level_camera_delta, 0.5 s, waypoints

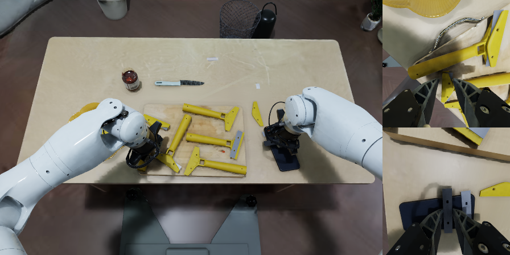R 314 826 291, 1 100 1, -18 -1 98, 17. L -100 798 234, 21 98 -2, 51 -9 86, 27. Camera 851, 2 93 38, 100 -2 0

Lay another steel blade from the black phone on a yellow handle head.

R501468501500500500496 L500472502501500500501
